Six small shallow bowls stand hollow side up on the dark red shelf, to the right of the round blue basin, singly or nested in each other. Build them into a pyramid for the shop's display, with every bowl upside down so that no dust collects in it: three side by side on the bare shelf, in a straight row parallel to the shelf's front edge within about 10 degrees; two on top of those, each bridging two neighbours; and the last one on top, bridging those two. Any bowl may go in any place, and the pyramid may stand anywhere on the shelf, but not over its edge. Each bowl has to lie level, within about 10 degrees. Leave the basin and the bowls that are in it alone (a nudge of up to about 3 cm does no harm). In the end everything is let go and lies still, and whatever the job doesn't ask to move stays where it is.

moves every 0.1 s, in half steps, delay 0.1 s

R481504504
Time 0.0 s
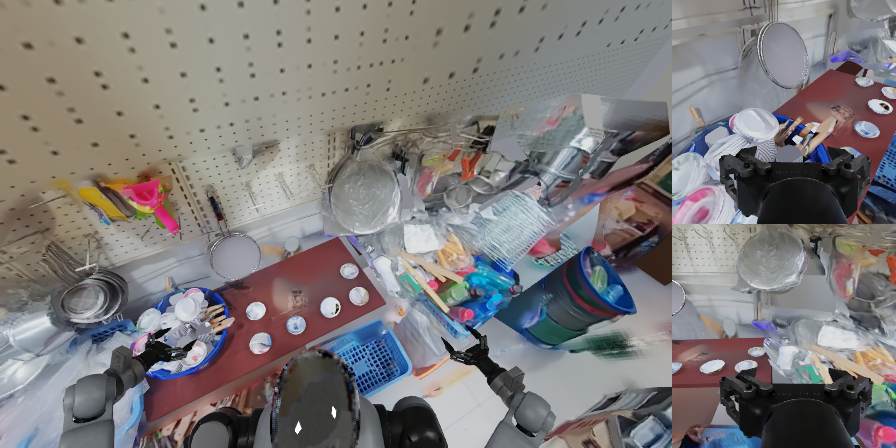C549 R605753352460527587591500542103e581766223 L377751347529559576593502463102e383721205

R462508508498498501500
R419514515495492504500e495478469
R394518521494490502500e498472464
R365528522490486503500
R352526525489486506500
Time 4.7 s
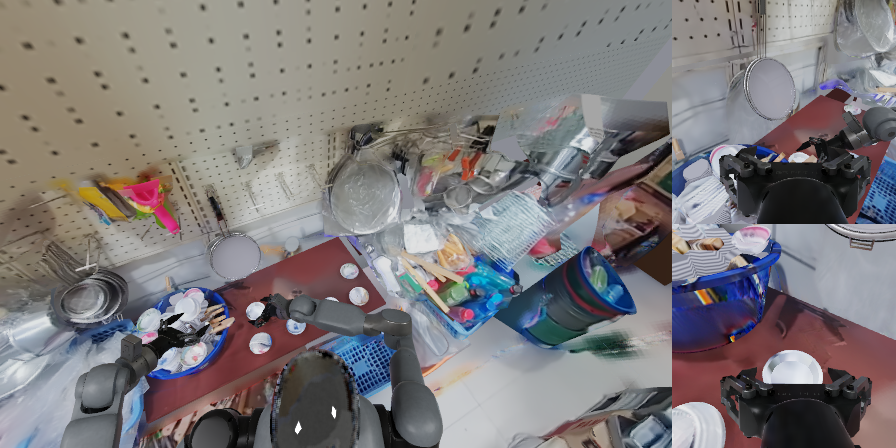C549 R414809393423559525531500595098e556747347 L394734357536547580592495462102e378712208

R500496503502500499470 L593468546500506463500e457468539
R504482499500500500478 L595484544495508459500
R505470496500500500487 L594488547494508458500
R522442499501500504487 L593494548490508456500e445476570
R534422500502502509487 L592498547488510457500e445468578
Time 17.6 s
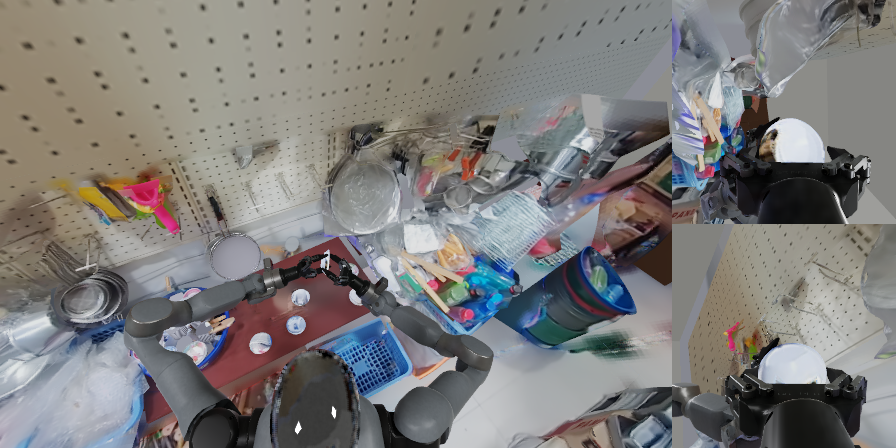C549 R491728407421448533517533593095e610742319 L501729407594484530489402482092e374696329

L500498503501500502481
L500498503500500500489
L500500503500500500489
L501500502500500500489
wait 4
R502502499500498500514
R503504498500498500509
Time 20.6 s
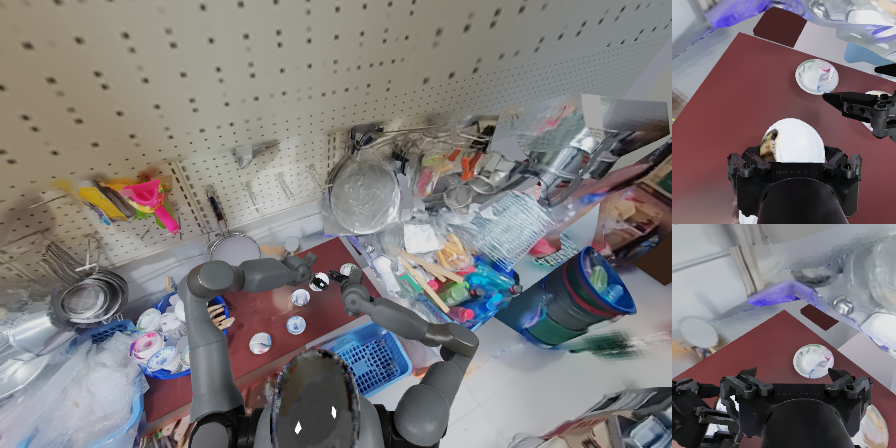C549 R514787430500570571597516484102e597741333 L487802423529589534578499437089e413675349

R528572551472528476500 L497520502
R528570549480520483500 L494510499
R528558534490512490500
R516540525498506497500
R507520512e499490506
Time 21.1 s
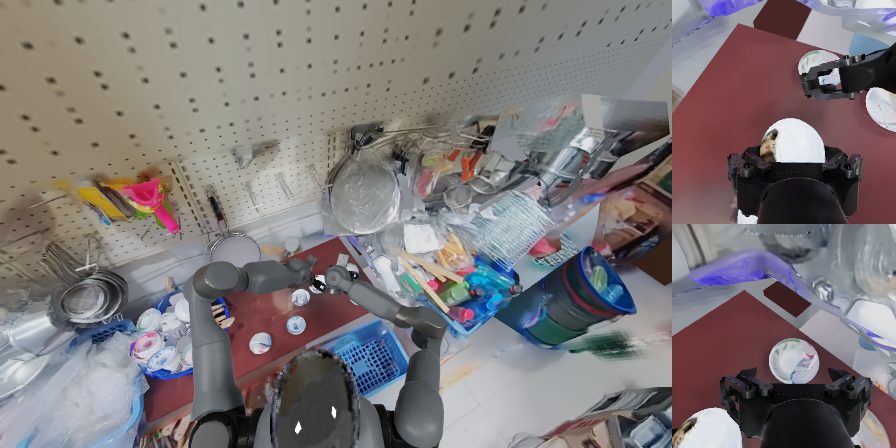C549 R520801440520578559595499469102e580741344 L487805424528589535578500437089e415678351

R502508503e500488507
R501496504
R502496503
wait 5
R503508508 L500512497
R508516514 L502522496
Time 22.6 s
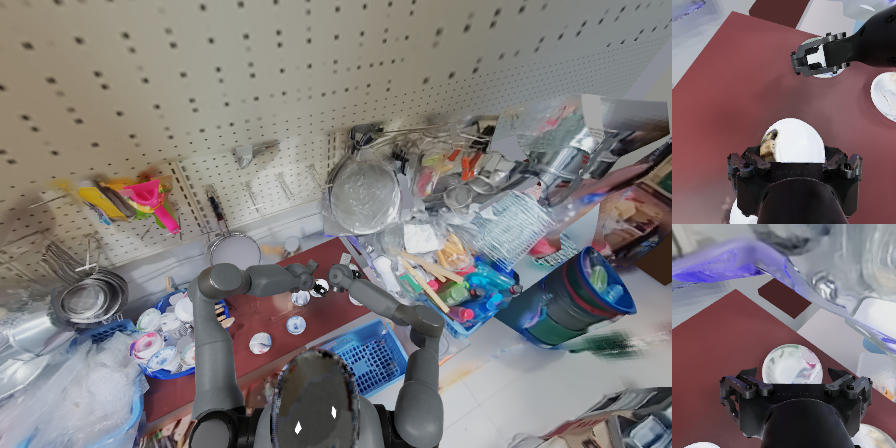C549 R523810446520579558595500468102e578740345 L487812423528590534578500437089e416682352

R503510508 L501506504
R499506506 L500500503502498499514e492508499
R498506504 L500496503502498499514e489506498
R496502501500498500471 L501492502499500498511
R497498500500498500471 L502492499
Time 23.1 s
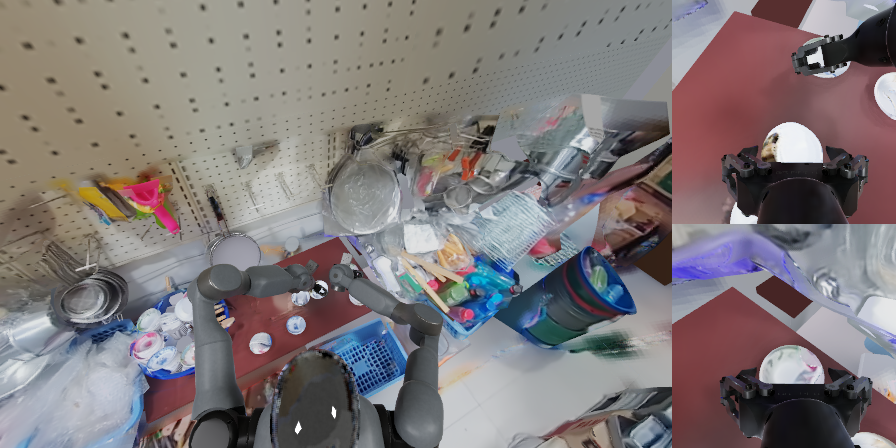C549 R523811447520579559595500468096e578739346 L487812423528590534578500437101e414682352

R495480496500498500478 L497478502
R495466494499500498486 L497464502
R488434484506494505486 L496436495498498491500
R481414474513488511486 L494414489495496484500
R479396461527476523490 L488396484490492463500
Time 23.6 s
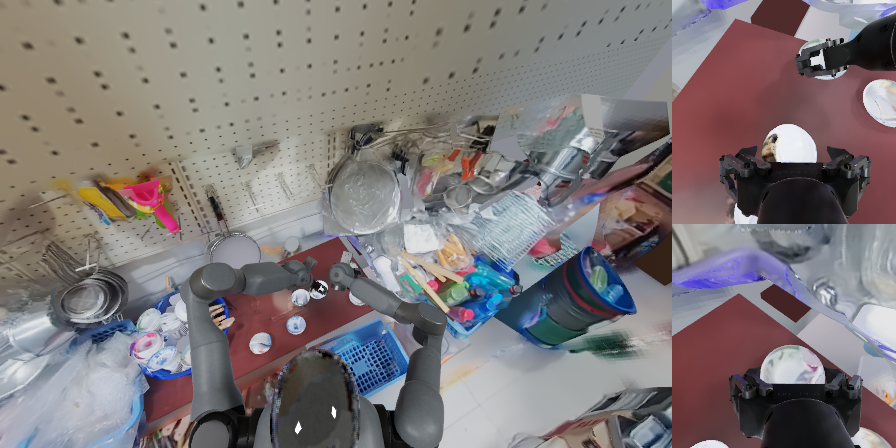C549 R522801444516577562596504471088e586737342 L486801422532589533578495438101e407679348

R467386452537464533490 L491390474484492445500
R475394442540460535490 L480396473479488438500
R472402439542460536490 L485400473478488437500
R474412437542460536490 L485408473480488435500
R478416439542460536490e580502389 L481414474480488435500
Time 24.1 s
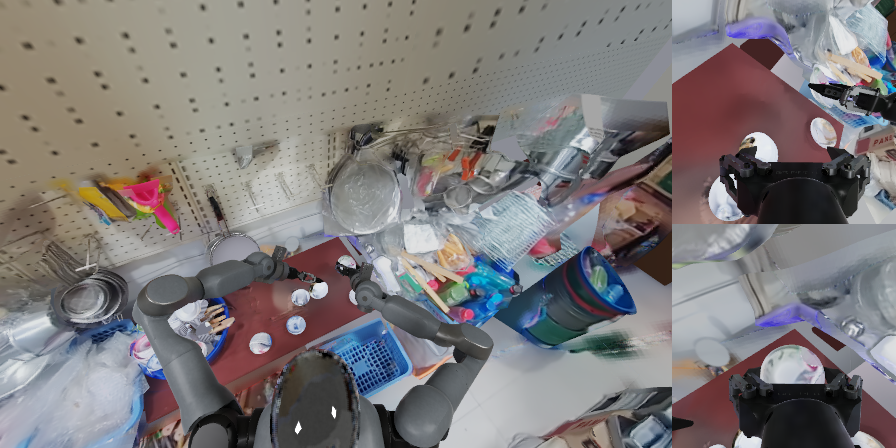C549 R513771432465542584590540518088e613734320 L483772413576560523563439452101e382680333

R481422440540460535490e561504398 L480416473480488435500e440536452
R483426443539462536490 L480414473481488437500e451534457
R484428445542462536490 L480416470479488438500
R485430446542462536490 L485416466478490437500
R488434447540464535490 L495408466479490438500
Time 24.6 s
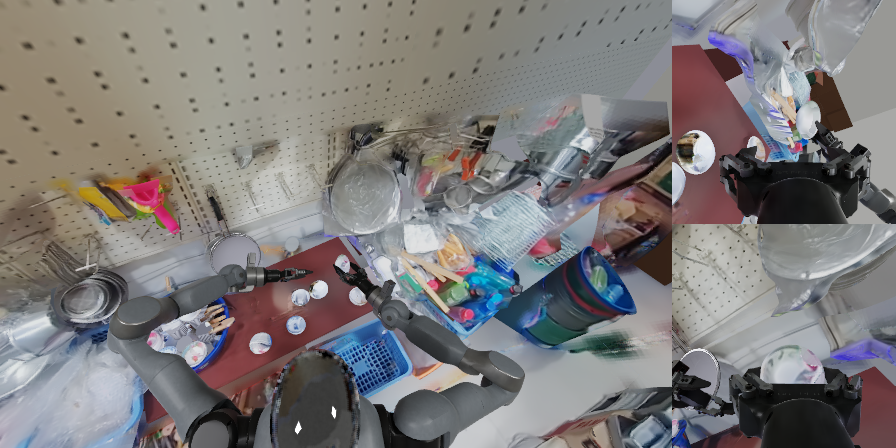C549 R507751418431497572561551561088e622736305 L480752406595518524525408469101e370688323

R484428447540464535490 L500404466481490440500
R475424442539464533490e470554507 L525412474485492449500
R472418439538464534490e457564516 L544428485488494459500
R457440469531472529490 L548452494495500479500
R444468504522480523490 L540478500
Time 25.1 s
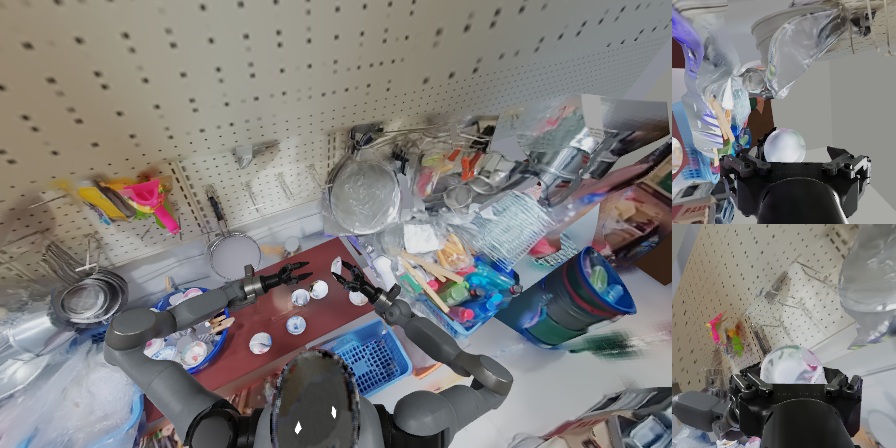C549 R499731404420454539523537590088e616745306 L486733402594484530489402482101e367695320

R446480518511490512490 L519490506
R462484523 L505494504e498510497
R481490511 L498498504e495510494
R491498502 L497498502
R496502498 L497498502
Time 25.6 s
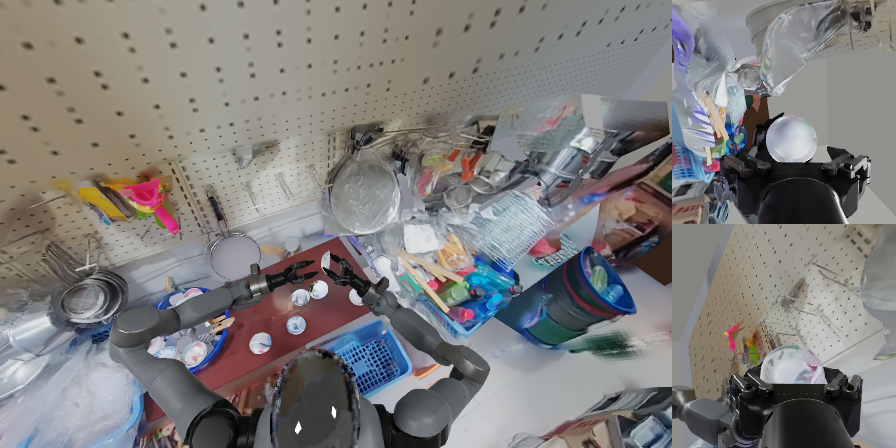C549 R492728407421448533517533593088e607751314 L489732402594484529489402482101e368696322

R496502498 L495498504
R496502498 L497498502
R496502498
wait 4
L511498504
L522496509
L540492510
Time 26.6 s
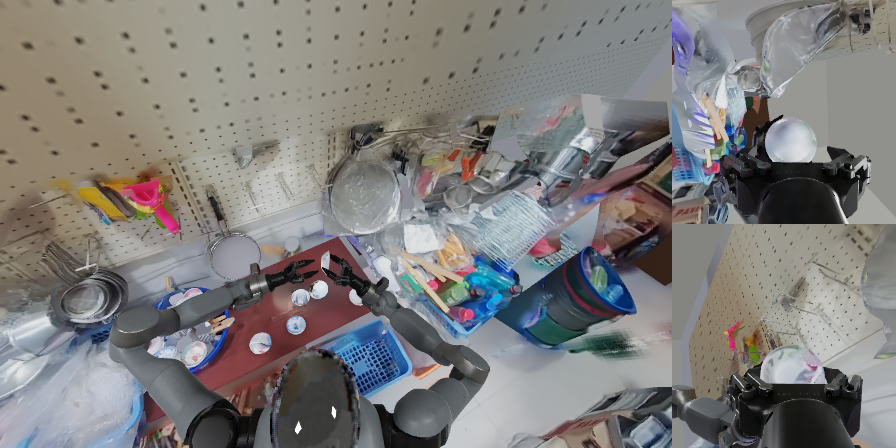C549 R491728407421448533517533593088e607751314 L490731403594484530489402482101e369696323

L548492514
L546492511
L537494510e512512516
L523498508e506516508
L516498505
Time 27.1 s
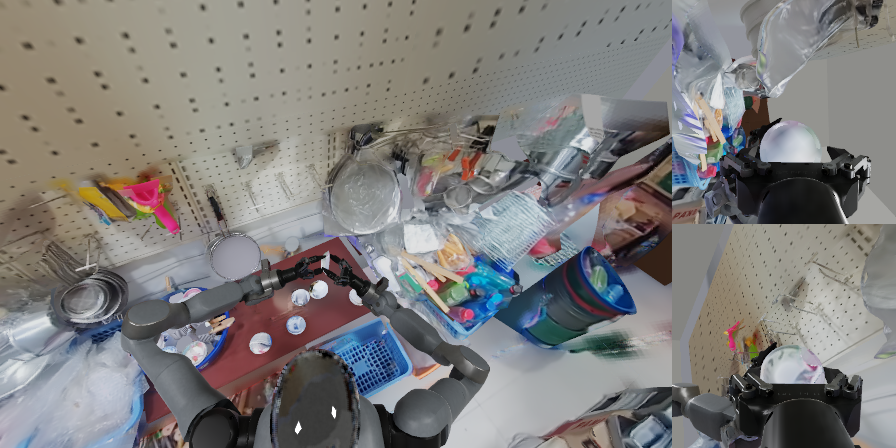C549 R491728407421448533517533593088e607751314 L499729406594484530489402482101e373697327

L508500501
L504502499
L502502499498500501471
L502502499498500501471
L502500499500500500478
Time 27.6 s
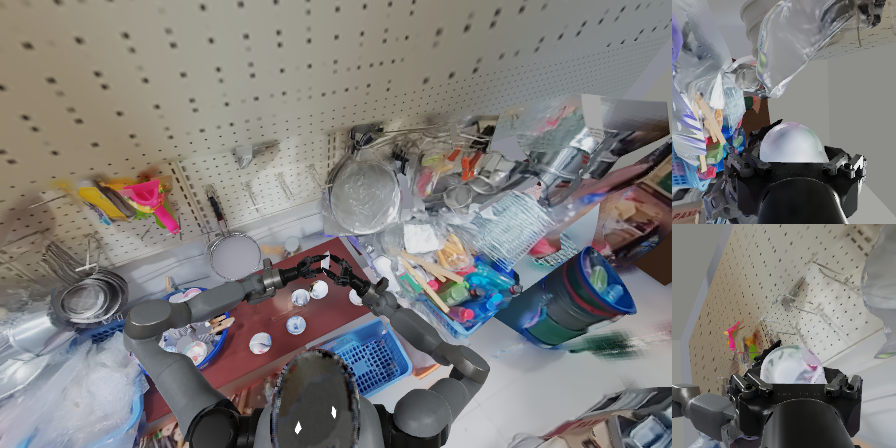C549 R491728407421448533517533593088e607751314 L500729407594485530490402482088e373697328

L503498498499500498485
L503498498499500498485
L503498498500502500485
hold
hold
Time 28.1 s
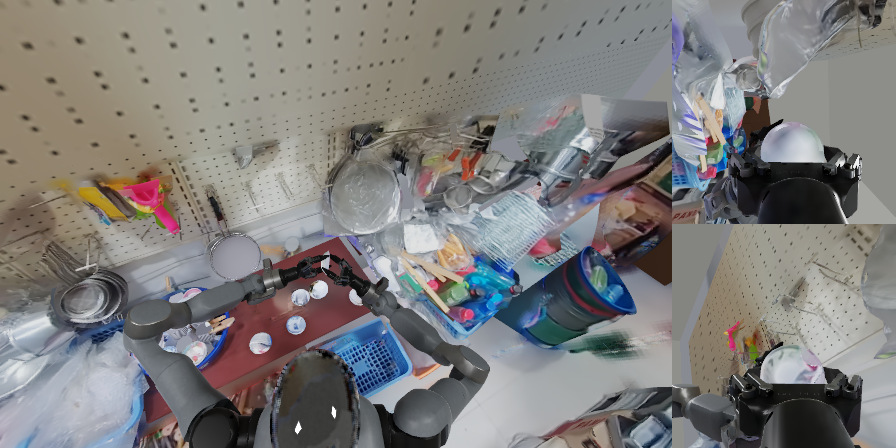C549 R491728407421448533517533593088e607751314 L500729407594485530490402482088e373697328

hold
hold
R503502500500500500515
R504504499500500500515
R511514492500500500513 L484504495
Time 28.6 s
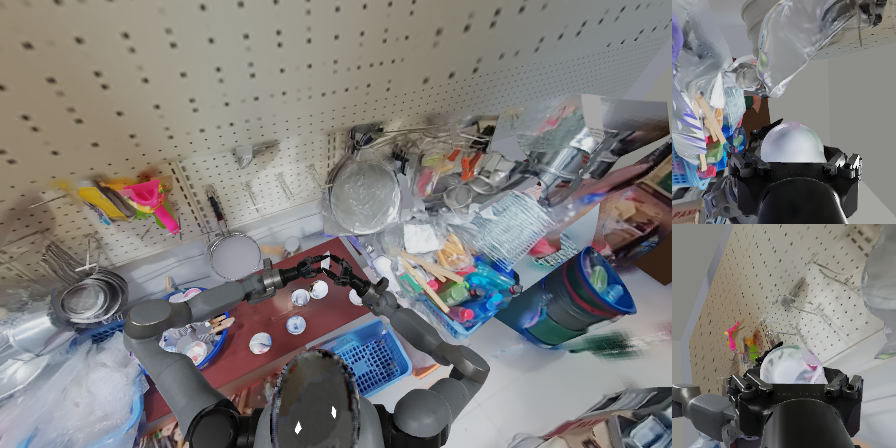C549 R491728406421448533517533593100e609750312 L501729406594484529489402482088e372697326

R521522485500500500505 L464510494
R510548463499502488500 L434532491505500514490
R495566442497502480500 L418548486509502528490
R464578420495500466500 L405566496514502547490
R440584412494502455500e540474456 L404576498520506557490
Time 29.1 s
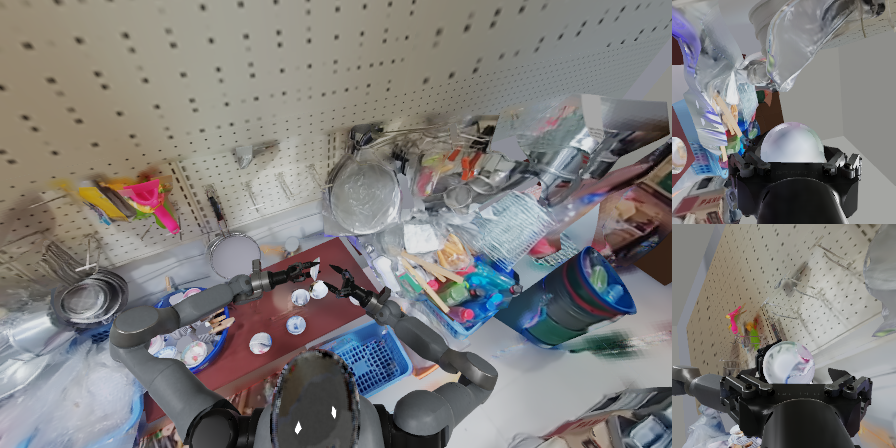C549 R488745394413466535525531592102e614747307 L484740401597506524513404474088e367693319

R427576407494500448500e534472465 L411578504521506562490
R424568410492500446500 L416580507522506563490
R423560415494500445500 L426578505522508563490
R418560416493498443500 L431576504522508563490
R414560420493498443500 L437578502522508563490
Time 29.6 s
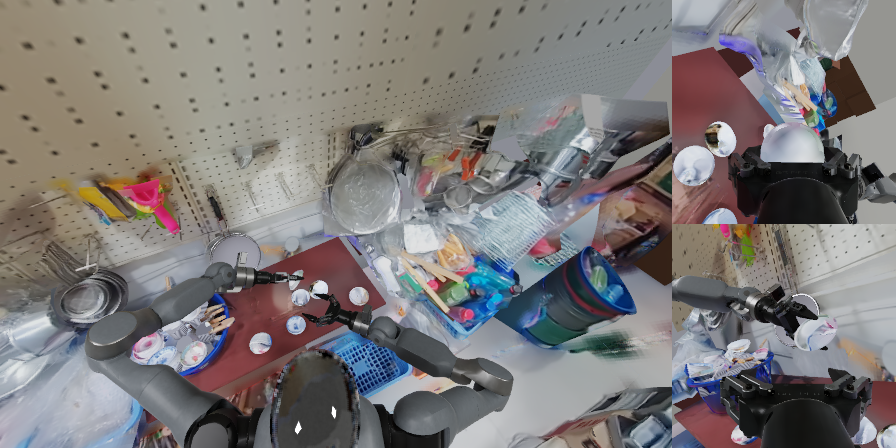C549 R472766376409513538540522589102e616745306 L466759402583551522555430455088e364685313

R409556420494498445500e439544559 L440582499522508563490e518444504
R403558422495496446500e408560578 L446588498519510563490e529438519
R399560428495498449500 L446594495520510565490
R398570436494498452500 L448606496519510560490
R395578441494496458500e342484639 L455614493518510559490e553468555
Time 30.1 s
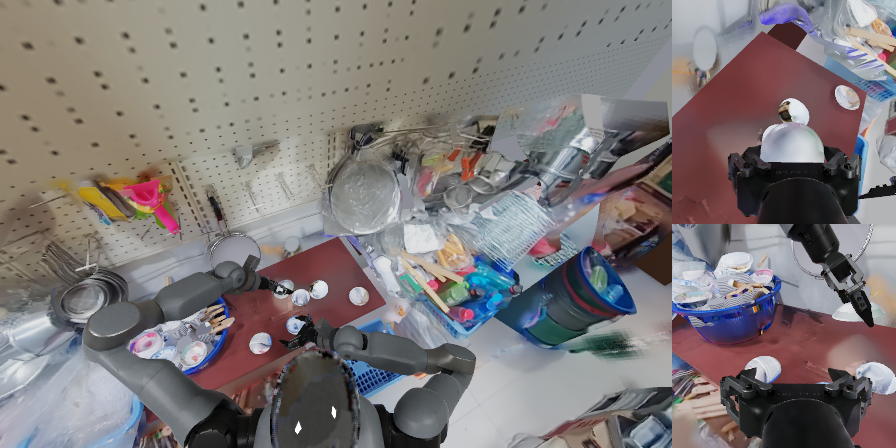C549 R450785359428559536548506587102e596753323 L451782403545584531578480440088e370675317

R413580470497498470500 L465612493510506540490e553484558
R430574492501498482500 L477602489504504522490
R457560502500500493500e445490530 L478578497503500510490
R473542507e469474533 L489554498
R491520512 L492526503
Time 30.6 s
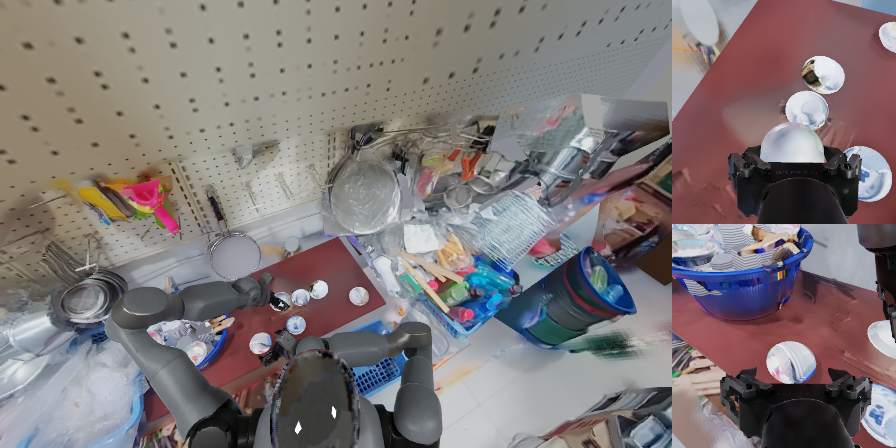C549 R434802355437569535547499588102e572752339 L447804402529589535577500437088e377674327

R496506505 L492510503
L494502505
L494502505
L494502505
L494502505
L497502502
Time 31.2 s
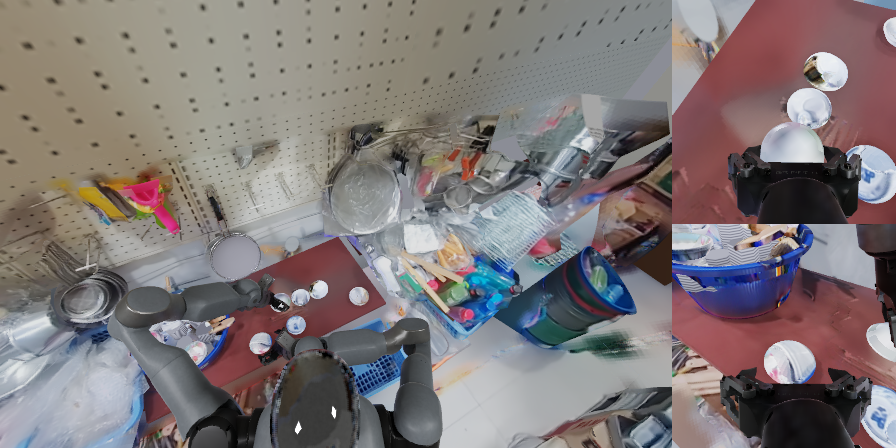C549 R434802356437569535548499588102e571751341 L446805402529589535578500437088e378676328

hold
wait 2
R490508503 L498512501
R482516506 L500522503
R473526510e469476525 L500530503
R469534513e461468531 L501530504
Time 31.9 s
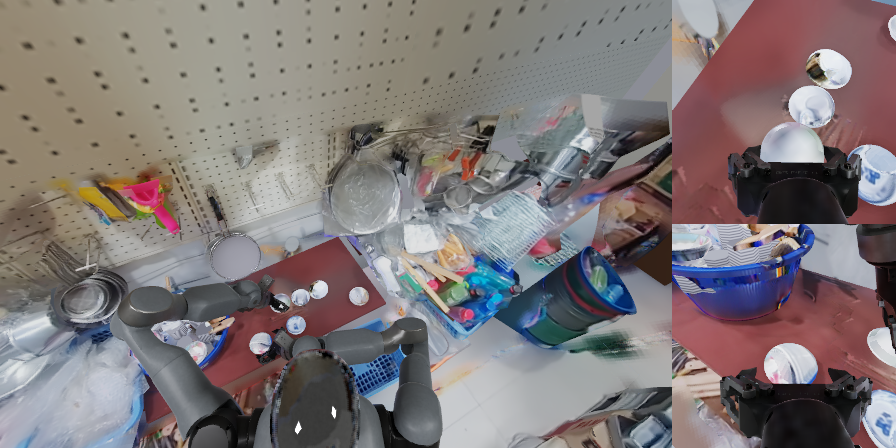C549 R430805357436569534548500588102e568749343 L446809403528589535578500437088e379677329

R475532516 L500524503
R481530514 L501514502
R487520509e479480515 L501508502
R491514504e481474519 L503506500
R496508505 L503500500500500500514
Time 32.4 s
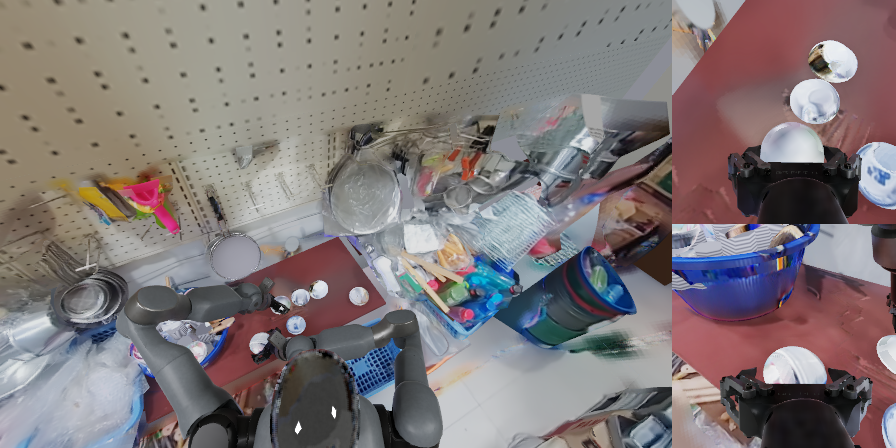C549 R425810359437569535548500588102e562745347 L446813403528589535578500437088e379679331

R497506502 L503494500500500500514
R498502501500500500468 L504492502500500500512
R500498500500500500468e496482511 L504490502
R503484500500500500476e498474514 L503478498
R507468500502500499484 L503464498
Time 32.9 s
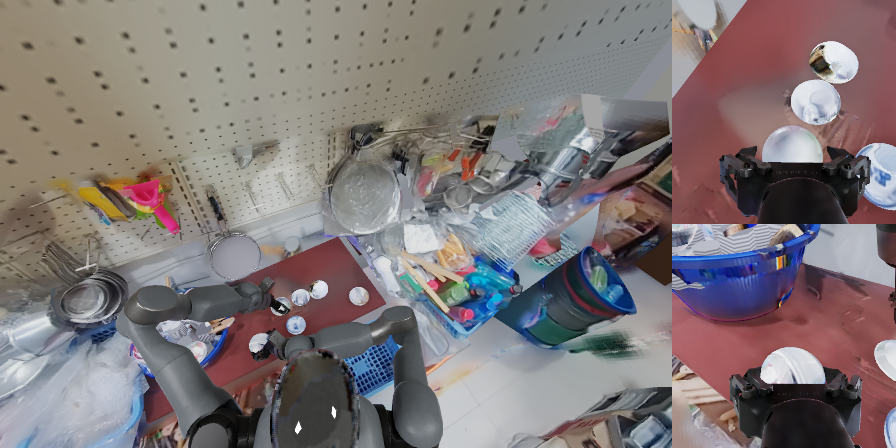C549 R425810360437569535548500588087e563741349 L446811403528589535578500438101e378678329

R520440503502500503484 L506434495497500492500
R532420509500500507484 L510412490494498485500
R556402526505500524490 L518388494491494464500
R572390534508500538490 L528380491485492446500
R594402543507500547490 L526384498482490439500e459504444
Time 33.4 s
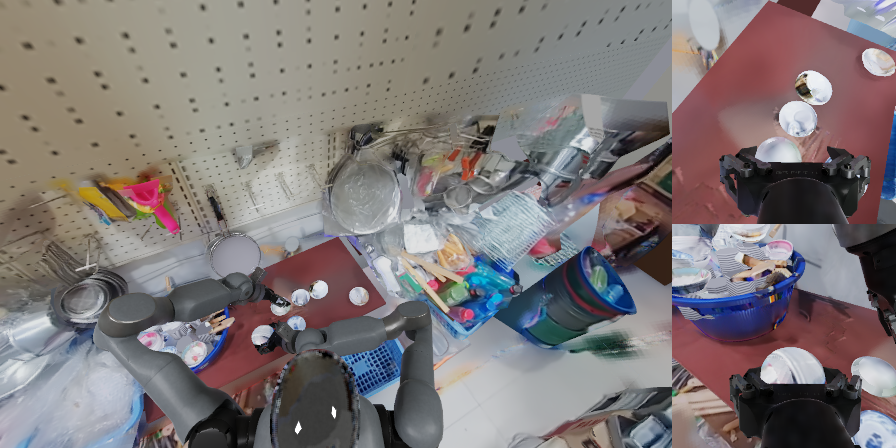C549 R434790364427557536547505588087e578735346 L450788400548583529577476441101e371674319

R595406544508500551490 L528390501481488437500e472510461
R604422553508502554490 L528402501479488438500
R604426553509502556490e615514390 L530408500478488437500
R607436561508504554490e586524397 L538410502480488435500
R606440563507504557490 L540414500481488437500
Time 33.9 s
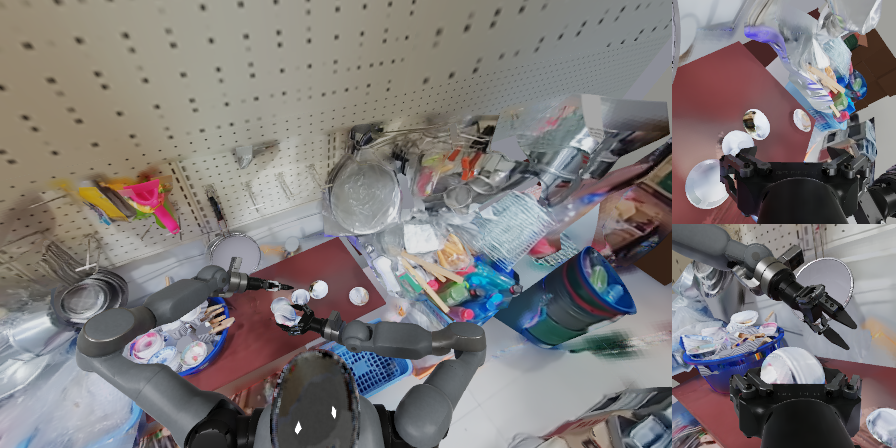C549 R457765375408510537538521590087e608734327 L460762399585547523552426458101e365680312

R604442567507504557490 L549414499479490438500e501524512
R604446570508504554490 L553414501478490437500e505524521
R601440572509504553490e496554461 L566418501479492438500
R600440575509504553490e481570464 L574420500481492440500
R595432579505504551490 L584430503484494452500
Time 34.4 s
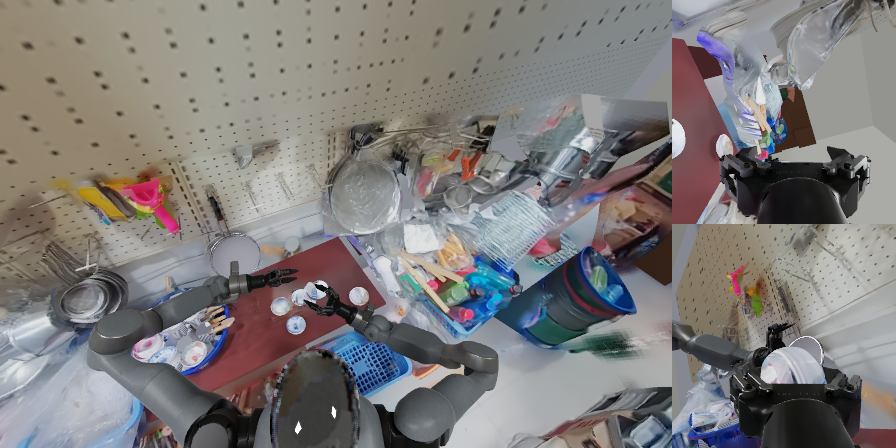C549 R481746390416460536524531592087e612743315 L474739401596498528505403477101e366687316

R588428582506504545490 L582448504487496462500
R558426572507504532490e462550498 L565466504495500479500
R529434563503504520490e460546500 L548484502498502494500e510522517
R505450541501502512490 L524490505e498522501
R492466526 L507494500
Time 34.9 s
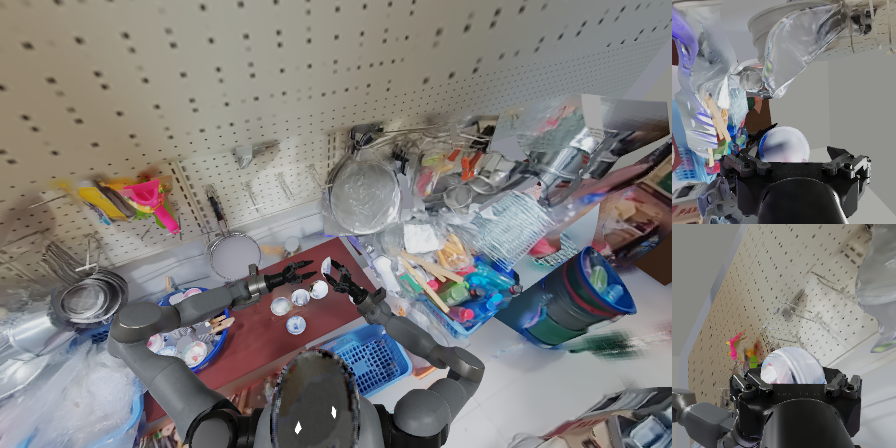C549 R493729406430438535518533593087e605753314 L488732403594484531490402482101e369691323

R490484510
R497494502e495508496
Re498508494
hold
hold
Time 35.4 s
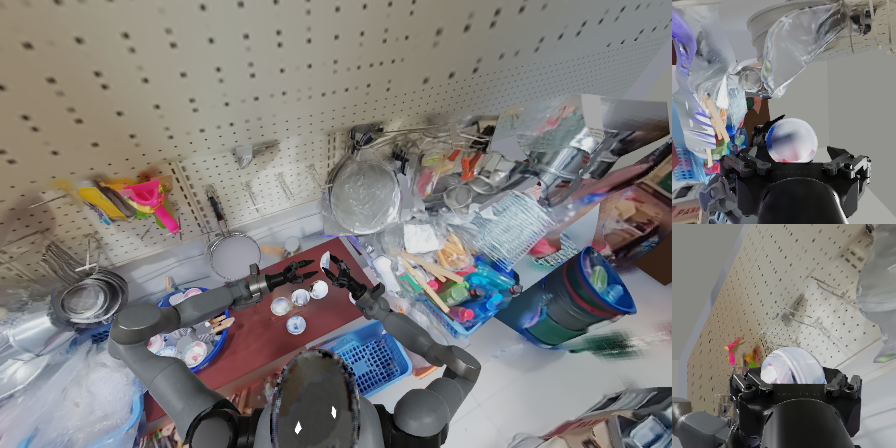C549 R492727407430438535517533593087e603755315 L488732403594484531489402482101e369693323

hold
L511498502
L521496505
L538492507
L546492511e514516519
L544492510e512522516
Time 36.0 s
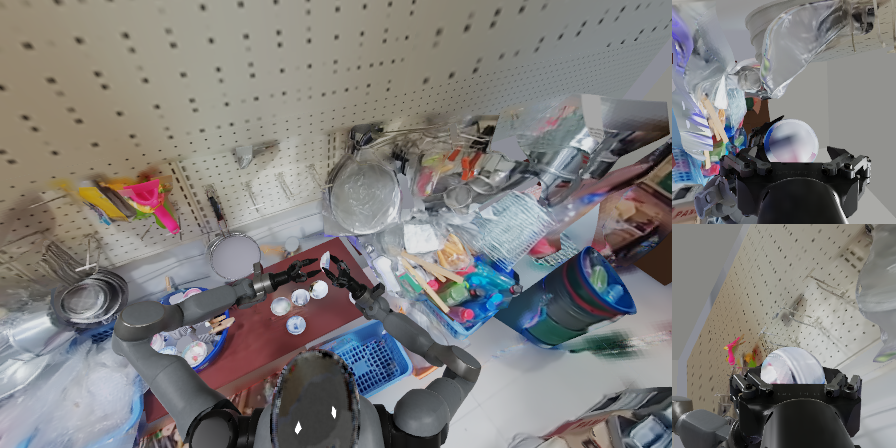C549 R492727407430438535518533593087e603755315 L494731404594484530490402482101e371693325

L534494510
L522494509
L515498507
L506500505
L502500503e499510498
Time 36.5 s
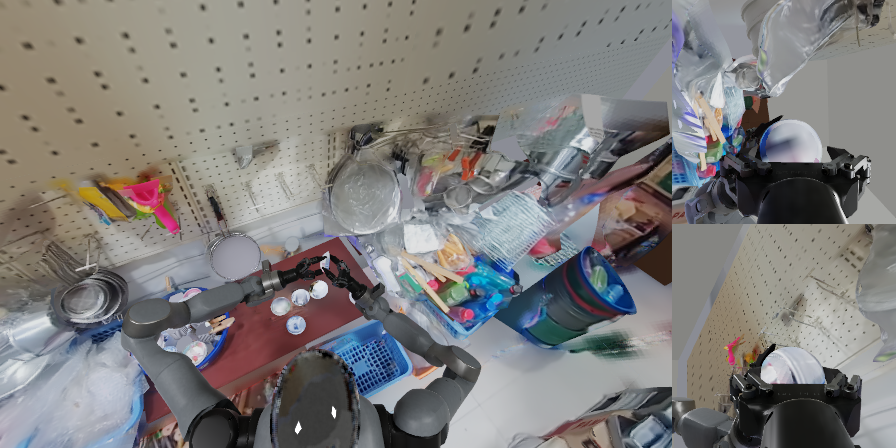C549 R492728407430438535517533593087e603755315 L500730405594484530489402482101e373695328

L501500504500500500468e498510497
L498500504500500500468
L500500503500500500476
L500498503500500500482
L500498503500500500482
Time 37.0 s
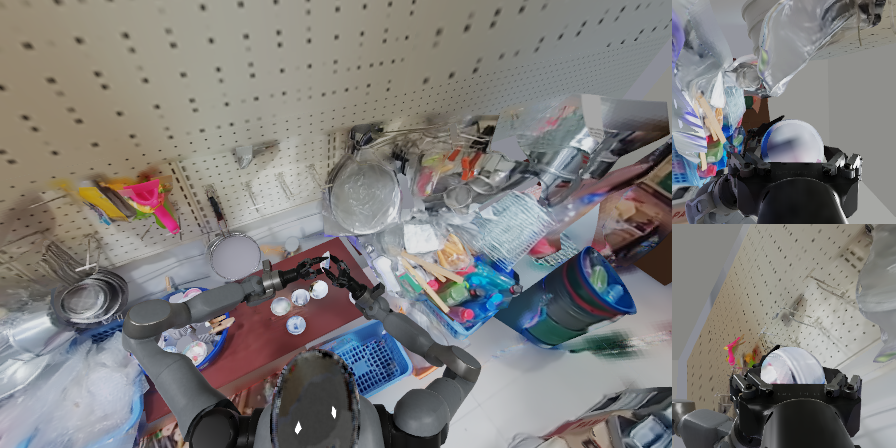C549 R492727407430438535518533593087e603755315 L500730405594484530489402482088e373696328

L498498501500500500482
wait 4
R502502499500500500516
R503502498500500500516
R514512495500500500514 L485504496
R521520492500500500505 L471510491
R537540490490508490500e534502448 L451534491506504518490
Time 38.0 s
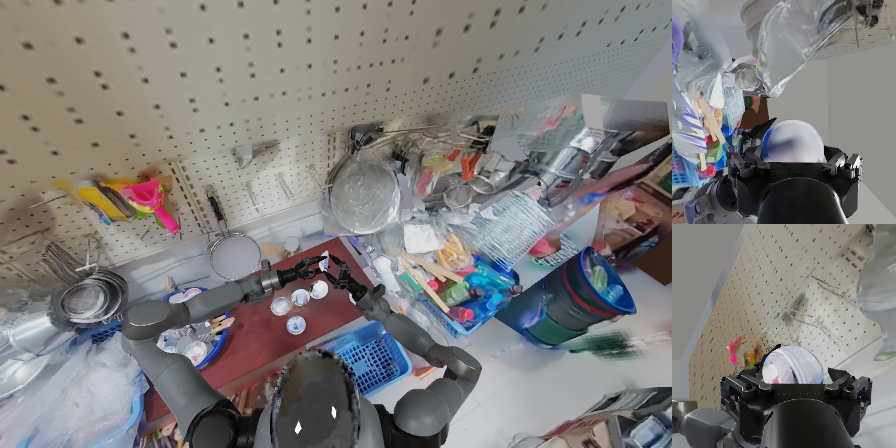C549 R494731405429439536518534592102e608752310 L495731404595486529491402481088e371695325

R551554488482514479500e560484426 L442554493510506534490
R560564481472520466500 L439568512514506549490e483476473
R557568480465524459500 L450582517517510560490e497468490
R551566475464524457500 L463580524519510563490
R541564475464524457500e562416432 L473578527520510565490
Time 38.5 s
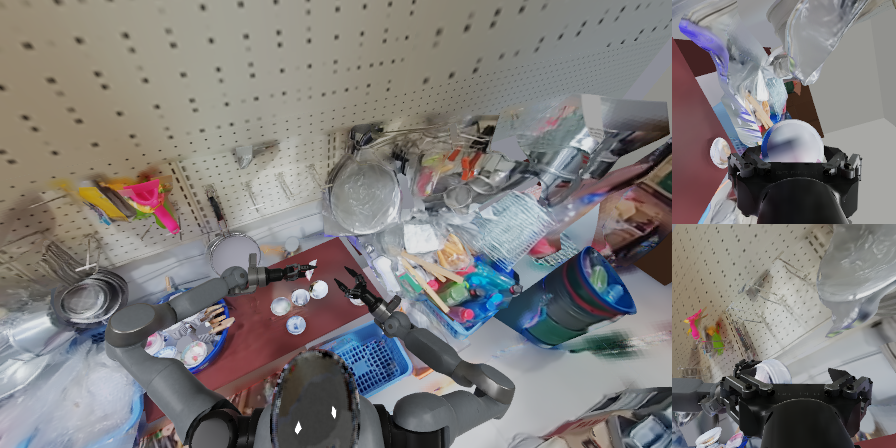C549 R508748404426473561546546576102e621742296 L484748407594524523530410469088e370689322

R539560479462524456500e547426443 L481578521520512565490
R536556481464524457500 L482576523520512565490
R535552484465524456500 L485578521517514564490e560430541
R532554486465524456500 L490578520517514564490e574424547
R531554492465524456500 L487584522520512567490
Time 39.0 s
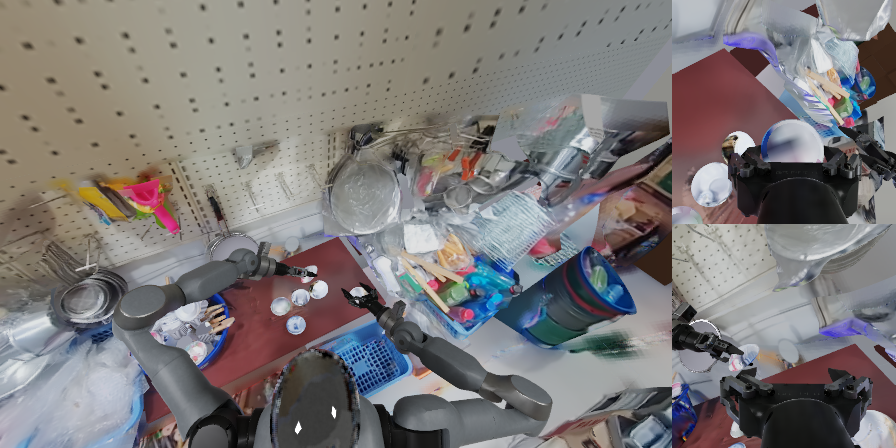C549 R520767401444527578580541544102e629729289 L479768413569569522569447450088e382675330

R529554496466524458500 L487586519520512565490
R524554502466524458500 L493594510517514564490
R521560505465524459500 L493600510516514563490e624464558
R518566514466522460500e433578591 L496598505512510546490e611484550
R521578522467522462500e421572598 L492594506508506531490
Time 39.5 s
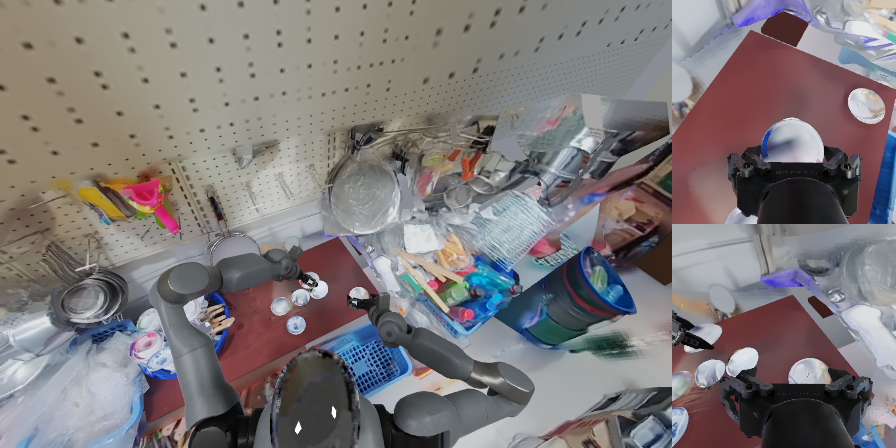C549 R530788401485572568599510510102e621737303 L477792418526591531578499438088e404667343

R513576531477518472500 L488574504503502515490
R507572532486512481500 L496554498
R506558525491506492500 L495526504
R504538522e495488521 L499512498
R504518512e503480515 Le513492501
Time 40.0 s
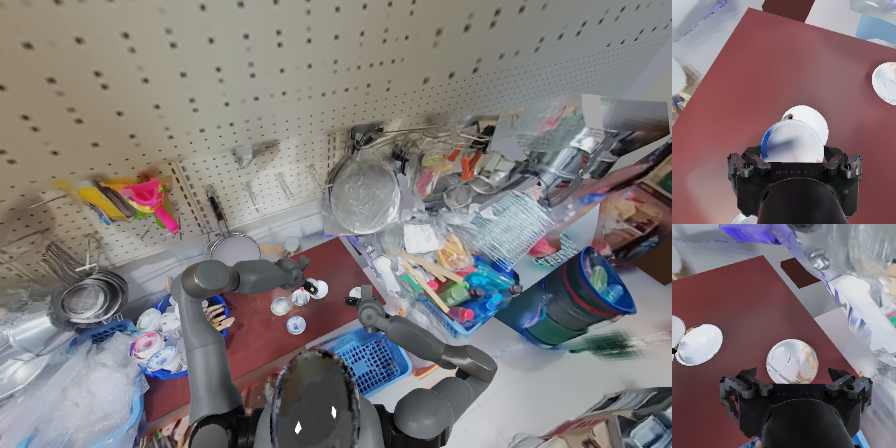C549 R531801406498579562600501503102e611746314 L476801419523592532578502437088e411670347

R506506505 Le513492501
hold
L498504497
L499504498
hold
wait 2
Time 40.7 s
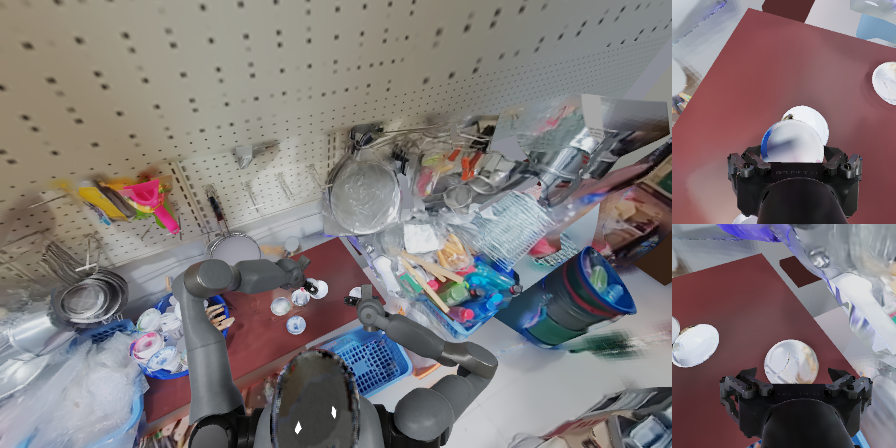C549 R532802407499579562600500503102e611744316 L476801419522592532578503437088e413669347

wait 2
R499508506 L500508497
R499518513 L501518494
R498528521 L500526493
R498536524e490498517 L501528494
R498536521e493494518 L500522497
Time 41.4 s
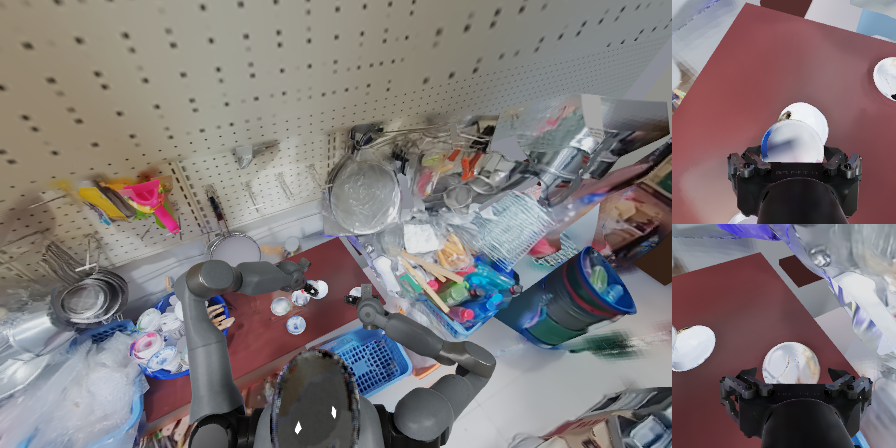C549 R532807411498579561600500503102e610744317 L477806417523592531578502437088e413671348

R500526520 L498514501
R498516514 L498508504
R497512510 L498506504
R498508507 L497506502
R496506505 L498506501
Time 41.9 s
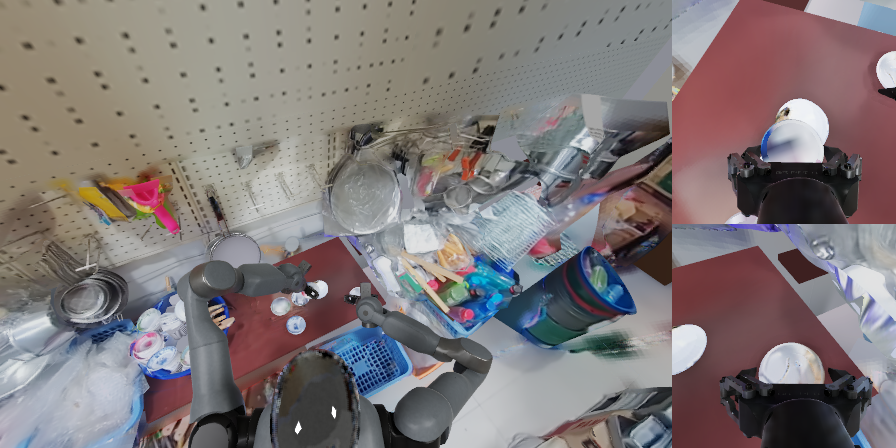C549 R532812414499579561600500502102e609743319 L477808417523592532578502437088e414673349

R497500502502500499473e501486512 L498502501500500500514
R497496500502500499473e504482512 L500496503500500500514
R498480497500498500479 L498492504500500500512
R498468497500498500487 L498490504
R491442494505496504487 L497478502
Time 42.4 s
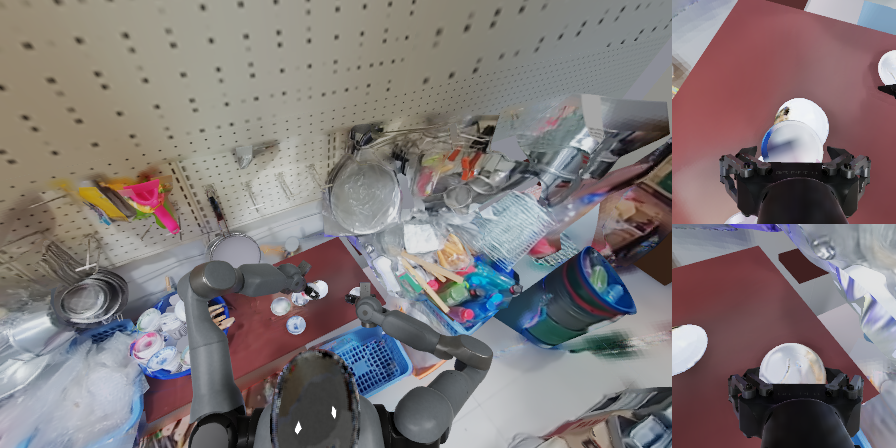C549 R532809414499579561600500503090e611740319 L477808417523592531578502437101e413672348

R482422489510492510487 L497466500
R470402483521482525490 L498438494498498491500
R460392480529474536490 L499416488496496481500
R467400475534472540490 L495400486489492461500
R463408473535470541490 L497396480483490443500
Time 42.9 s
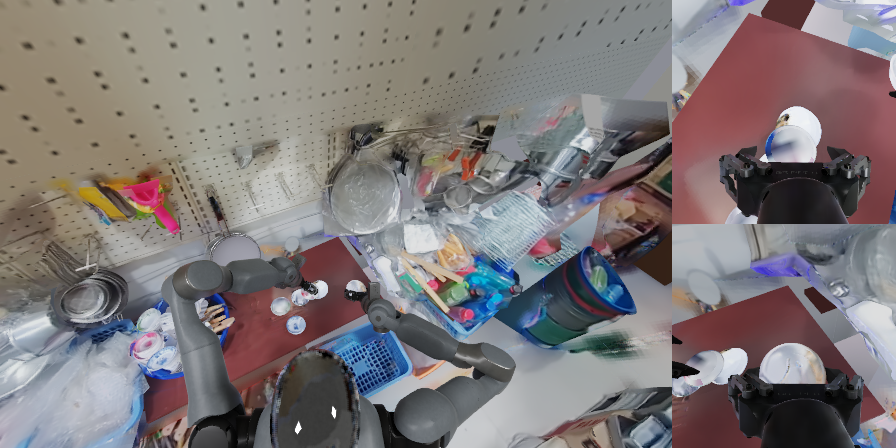C549 R523786411470561573595521522090e621733308 L477791415536589528578488439101e403667341

R466418470534470542490 L489402481481486437500
R467422475534470542490e528486430 L493408480481488437500
R468428477532472541490e515502449 L495412479483488436500e422532451
R469430481534472542490 L491416482483486436500e432536455
R468430484534472542490 L491424477481486437500
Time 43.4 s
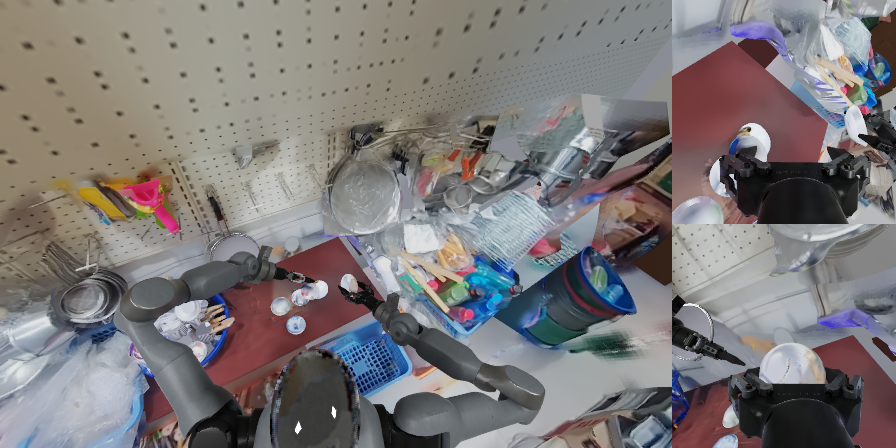C549 R511761404430512570567544560090e627731294 L476765408581555521557431456101e379674327

R471432487532472541490 L492424479480486435500
R463426490534472542490 L498420477480488435500
R462422496534472542490 L501418477481488437500
R459416505532472541490e437590546 L512414476481488437500
R457410516532474541490e421594558 L523412473481488437500
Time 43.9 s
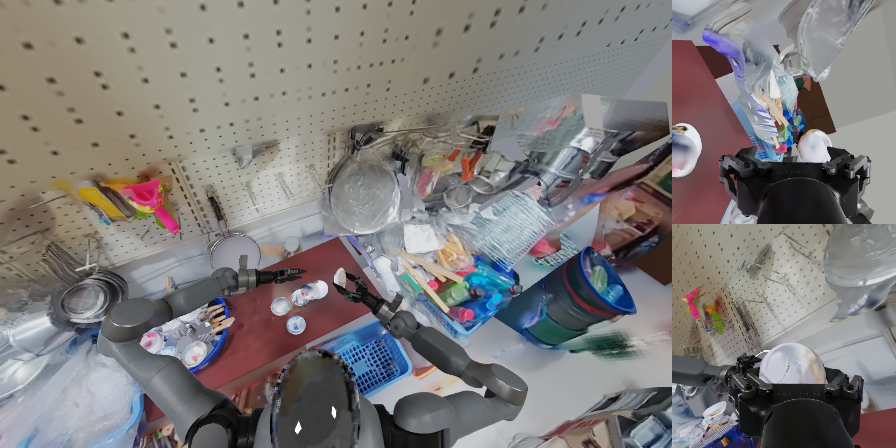C549 R501742400418469547533541585090e621741299 L476745403596510525517405473101e370684321

R458424531525482534490 L541424482484492447500
R455442540518488524490 L554438490486494458500
R464458532508494511490 L553462498493498478500
R472472523 L544484500
R486488511 L521492505e498516501
